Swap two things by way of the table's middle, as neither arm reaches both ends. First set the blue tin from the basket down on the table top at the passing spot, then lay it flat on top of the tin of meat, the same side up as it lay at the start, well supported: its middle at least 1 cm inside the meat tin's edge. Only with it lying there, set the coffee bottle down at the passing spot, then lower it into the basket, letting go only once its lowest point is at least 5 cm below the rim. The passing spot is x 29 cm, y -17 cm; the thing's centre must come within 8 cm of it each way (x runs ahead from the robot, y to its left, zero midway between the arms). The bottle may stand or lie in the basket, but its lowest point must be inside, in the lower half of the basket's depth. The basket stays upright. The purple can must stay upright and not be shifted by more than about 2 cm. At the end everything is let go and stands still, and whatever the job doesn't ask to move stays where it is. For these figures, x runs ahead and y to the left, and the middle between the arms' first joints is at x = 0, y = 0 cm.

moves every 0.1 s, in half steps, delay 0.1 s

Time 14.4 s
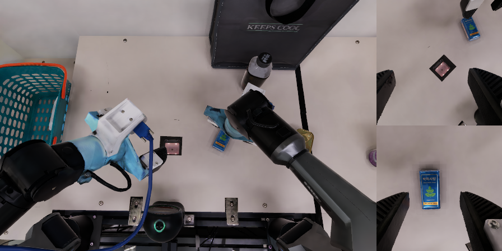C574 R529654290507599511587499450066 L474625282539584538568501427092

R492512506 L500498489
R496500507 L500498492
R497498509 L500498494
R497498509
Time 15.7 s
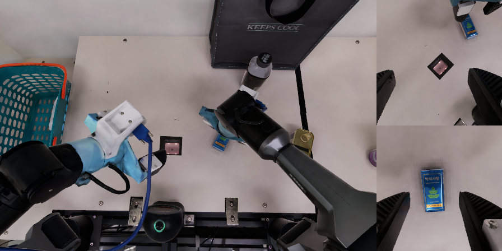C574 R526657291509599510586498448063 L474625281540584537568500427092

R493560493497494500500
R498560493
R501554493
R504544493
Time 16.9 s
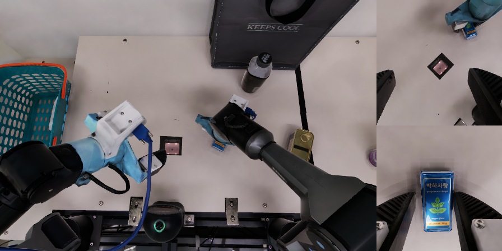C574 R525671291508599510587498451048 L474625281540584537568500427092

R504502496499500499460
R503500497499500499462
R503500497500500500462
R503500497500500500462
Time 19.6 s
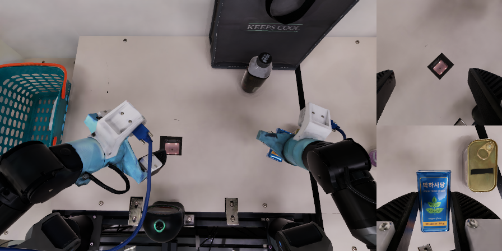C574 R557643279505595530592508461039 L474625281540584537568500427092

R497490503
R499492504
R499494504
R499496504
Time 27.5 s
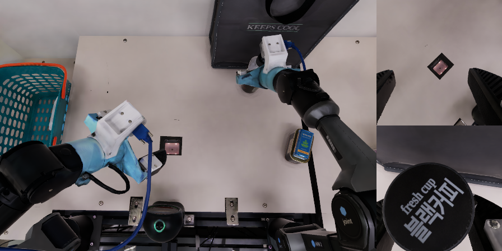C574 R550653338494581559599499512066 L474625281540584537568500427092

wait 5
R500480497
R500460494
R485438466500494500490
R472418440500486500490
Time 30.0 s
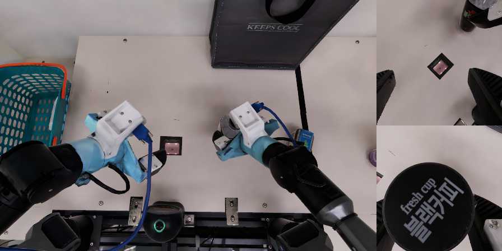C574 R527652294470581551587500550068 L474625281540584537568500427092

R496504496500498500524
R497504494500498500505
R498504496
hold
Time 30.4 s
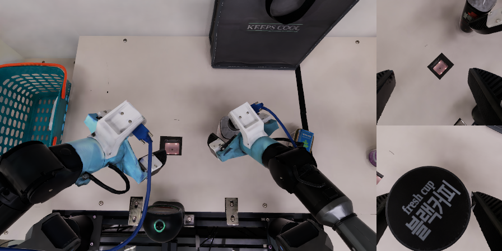C574 R527652294470580551586500550094 L474625281540584537568500427092

hold
hold
hold
hold
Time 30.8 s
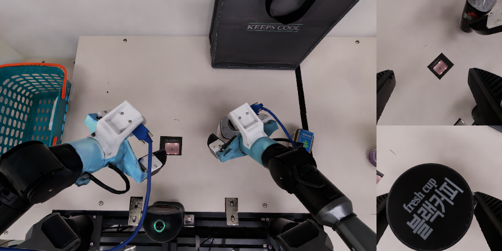C574 R526652293470580551586500551094 L474625281540584537568500427092

hold
R507482487
R514464477
R527434454
R538410437
R551388427499504499500 L521504501499504501500
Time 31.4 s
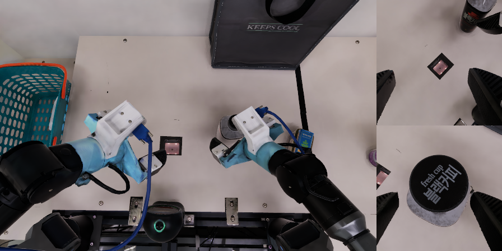C574 R528646289468580551586501552094 L474625281540584537568500427092

R561380422500506497500 L544506503497506503500
R592398439500530497500 L584512505495512509500
R619418454503550497500 L613518509492516511500
R637440470504568498500 L627522509492518514500
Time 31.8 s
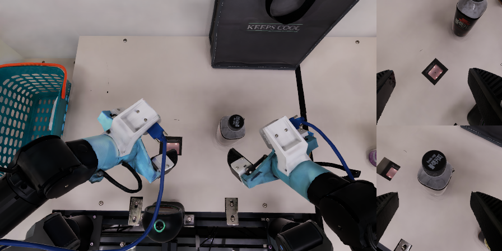C574 R538628278472579555589500545094 L483625281541585533564499423092

R640450479506574500500 L632524507492518514500
R626460485506568500500 L616524506492516514500
R610464486506560500500 L601524505493512513500
R586470488506548500500 L576522504495510511500
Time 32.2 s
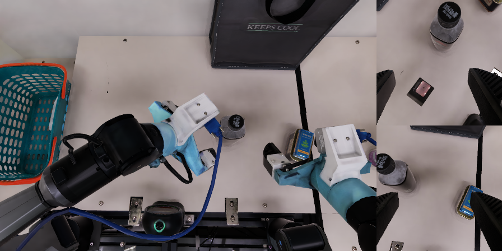C574 R558621276495577564600500509094 L505627283539588525555499417092

R572472489506540500500 L559520502495508511500
R545480491503526500500 L533518501496504507500
R527484492501514499500 L513516498497502506500
R514488491501506499500 L501514499
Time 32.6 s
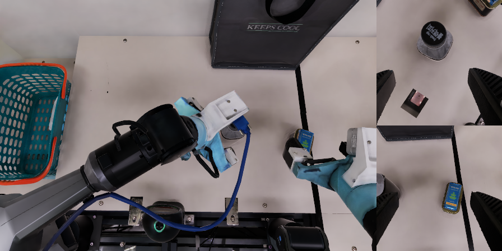C574 R568618275506575565600500490094 L514628283537590522552499415092

R513490493 L501512499
R508492494 L501512499
R504492493 L500512497
R503492494 L500510497
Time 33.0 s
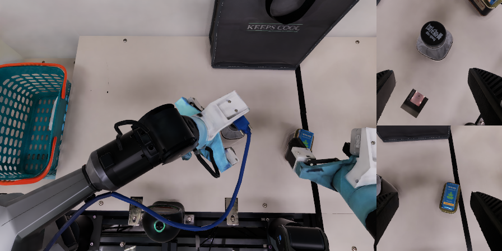C574 R569617275508575565599499489094 L515629283537590522552499415092

R501494496 L499506499
hold
hold
hold
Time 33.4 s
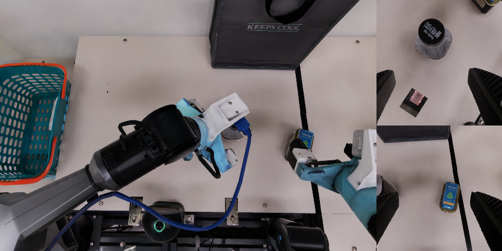C574 R569616274508575566599500488094 L515629283536591521552499414092

hold
L510516507
L520530514
L537552525
L550564534
L555564536
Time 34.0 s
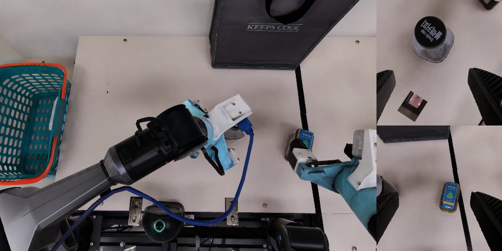C574 R569616274508575566599500488094 L517636284534592520552500414092

L553558537503500494500
L546544533503500494500
L539534529504500493500
L532524525504500493500
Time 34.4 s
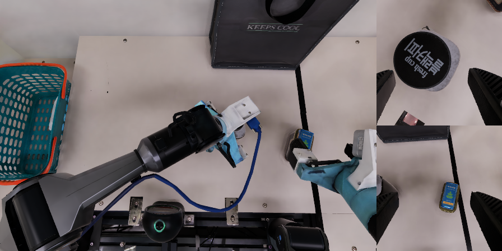C574 R569616274508575566599500488094 L524648288533592519552500414092

L529518522503500494500
L520506517503500494483
L513498512503500494483
L509492511503498494490
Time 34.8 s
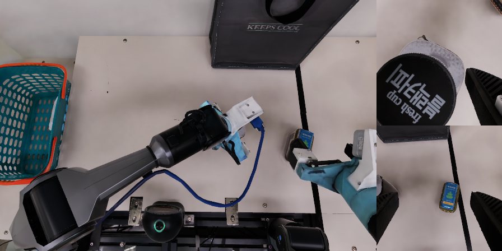C574 R569616274508575566599500488094 L527652290533592520551500414081

L507490510504498496500
L507490510
L506492511
L506492508
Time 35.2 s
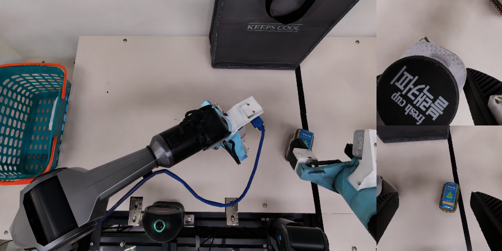C574 R569616274508575566599500488094 L528652291534592520551500414075

L504496504501500496460
L503496503500500497460
L499498501500500500460
L497500500500500500460
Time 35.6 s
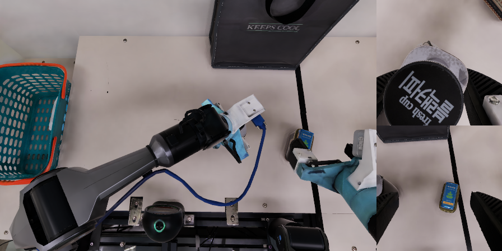C574 R569616274508575566599500488094 L529651292535591521552500414069

L499500499500500500460
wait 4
L499476499
L497452500
L465422502501492499490
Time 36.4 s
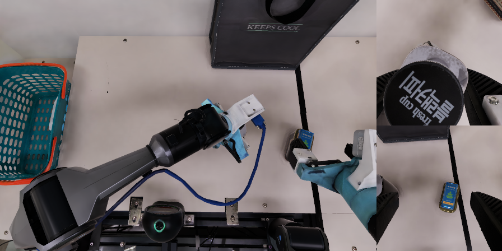C574 R569616274508575566599500488094 L529650292535591521552500414068

L434400503503484497490
L387416508503470497490
L353446512500462500490
L333476512499456501490
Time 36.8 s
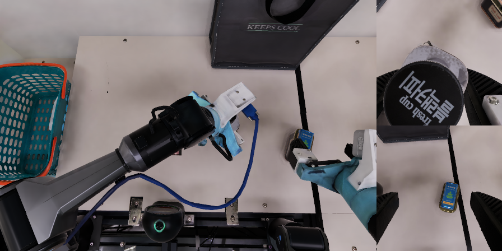C574 R569616274508575566599500488094 L518636292536590526560500420068

L332484513499456501490
L336482515500456500490
L340476516503456500490
L339476515503456500490
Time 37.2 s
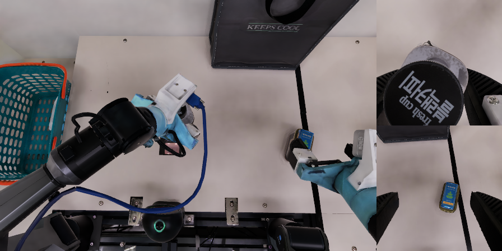C574 R569616274508575566599500488094 L490633295527590533578500437068

L336480512503456500490
L333484509500456500490
L333484506499456501490
L335486502497456503490
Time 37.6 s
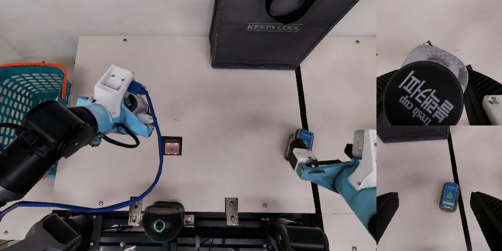C574 R569616274508575566599500488094 L462629298518589542592500460068

L336488498496456502490
L339492492497456500490
L341494489496456499490
L344496486496454499490
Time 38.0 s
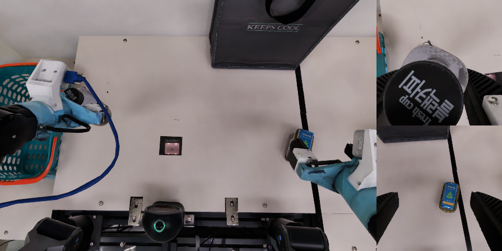C574 R569616274508575566599500488094 L434626300505589546599501487068

L343496485496454499490
L345498482496452499490
L347498481496450499490
L347498483497448497490
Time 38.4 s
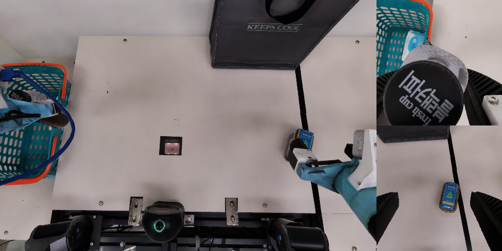C574 R569616274508575566599500488094 L406625298492589545599501517068

L345500485496448496490
L344504486496448496490
L346504488497448497490
L363542490497454497490
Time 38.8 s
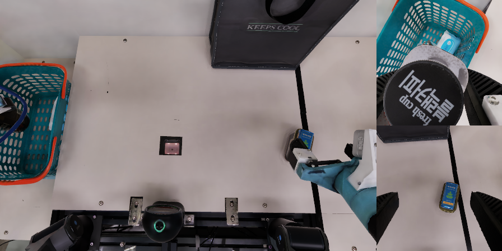C574 R569616274508575566599500488094 L379625295479590539588501547068

L380576493498460496490
L424620499497474497490
L463650501497488497490
L489658500
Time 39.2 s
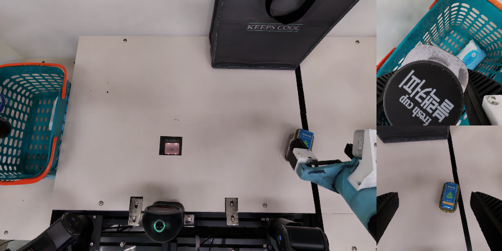C574 R569616274508575566599500488094 L361638294473590533577500564068

L494654503
L496642504
L496636507
L497618506
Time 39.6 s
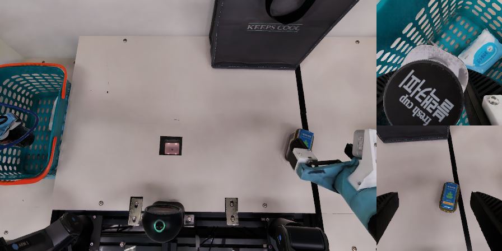C574 R569616274508575566599500488094 L361664293473591531576500565068

L497602506
L497576506
L497558503
L499544501
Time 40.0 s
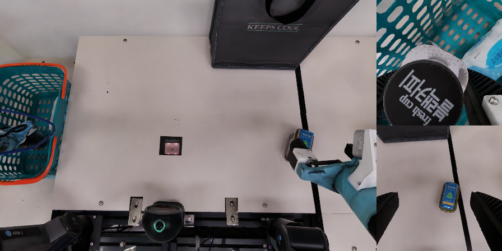C574 R569616274508575566599500488094 L361680293473591532576500565068

L500540500
L503528500
L503518497
L503510497499500499521
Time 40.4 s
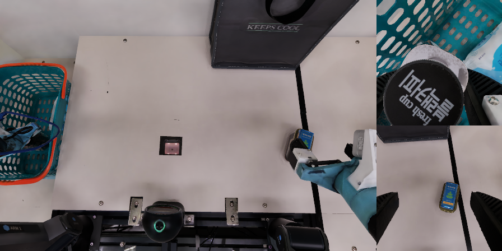C574 R569616274508575566599500488094 L361685294472590533576500565068

L503510497497500497521
L504510498497500497517
L504510498
L503506497
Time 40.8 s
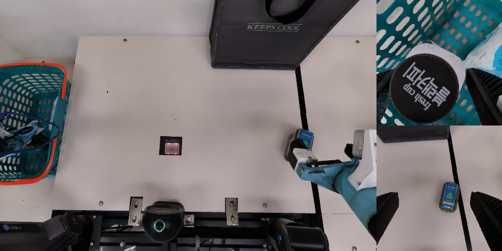C574 R569616274508575566599500488094 L361685294472590532576500565087

L501504499
hold
hold
hold
hold
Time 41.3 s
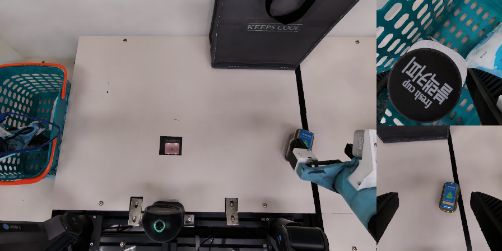C574 R569616274508575566599500488094 L361686294473591532576500565087

hold
L501480499
L504462496
L506424494
L506394494
L507370490
